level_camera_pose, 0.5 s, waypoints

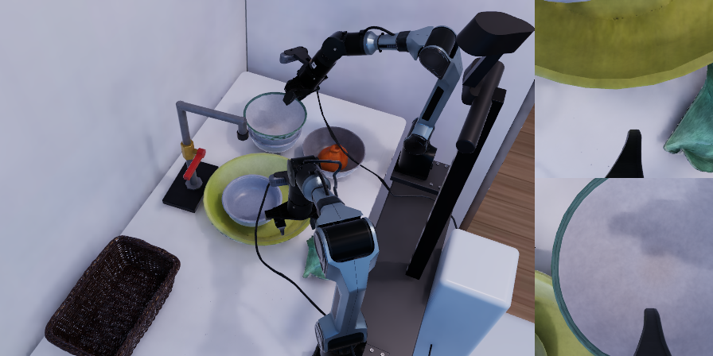R 75 1006 1107, -46 88 7, 69 31 65, 45. L 73 1058 705, -2 100 2, 97 1 23, 71. Camera 1186, 0 78 63, 100 0 0
R519751527454588507569531565045 L518764426498600502597501523071

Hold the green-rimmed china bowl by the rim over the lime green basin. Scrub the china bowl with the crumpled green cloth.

R520750535447583514577541549044 L530768424500600498600500502070
